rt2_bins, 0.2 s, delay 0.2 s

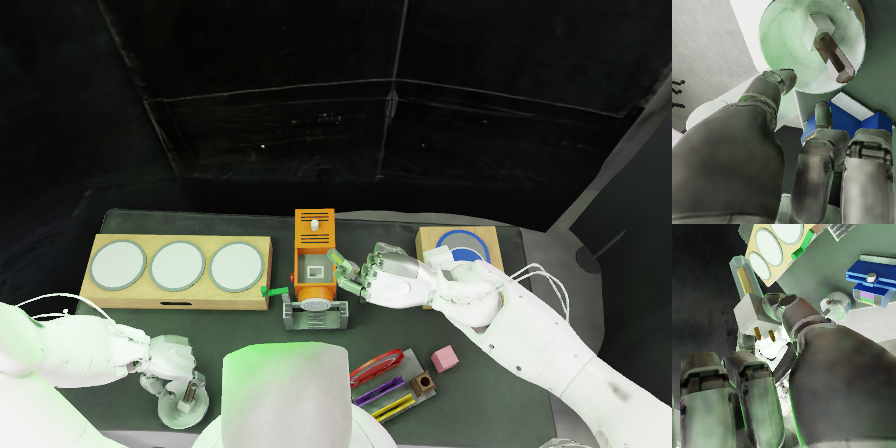R 392 -73 408, 54 61 -58, 7 -72 -69, 20, tips -45 -81 196, -44 -109 196, -26 -78 97, -6 -80 91, 13 -87 80. L 220 273 120, -24 5 -97, 51 -84 -17, 34, tips -47 75 196, -46 117 196, -25 78 97, -4 81 92, 15 85 82. Camera 48 -43 1220, 48 0 -88, 4 -100 2

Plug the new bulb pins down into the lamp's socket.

0 128 128 128 128 128 128 255 128 128 128 128 128 128 128 128 128 128 128 128 128 128 128 128 128 128 128 128 128 159 128 128 128 128 128 128 128 128 128 128 128 128 128 128 128
